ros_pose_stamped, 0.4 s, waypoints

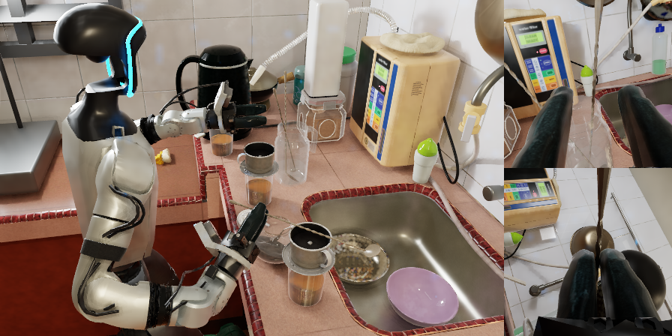R 206 -203 257, 79 37 49, -42 -26 87, 3. L 372 71 304, 84 -52 12, -50 -85 -17, 34. Camera -119 -733 738, 42 74 -53, 87 -50 0
right_pose: {position: {x: 0.2063, y: -0.2034, z: 0.2574}, orientation: {x: 0.283, y: 0.417, z: 0.741, w: 0.443}}
right_gripper: {position: 0.0033}
left_pose: {position: {x: 0.3719, y: 0.0712, z: 0.3041}, orientation: {x: 0.619, y: -0.235, z: 0.736, w: 0.142}}
left_gripper: {position: 0.0336}

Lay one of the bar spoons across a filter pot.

right_pose: {position: {x: 0.2052, y: -0.2045, z: 0.2506}, orientation: {x: 0.285, y: 0.418, z: 0.739, w: 0.445}}
right_gripper: {position: 0.0000}
left_pose: {position: {x: 0.3719, y: 0.0713, z: 0.3040}, orientation: {x: 0.619, y: -0.235, z: 0.736, w: 0.142}}
left_gripper: {position: 0.0344}
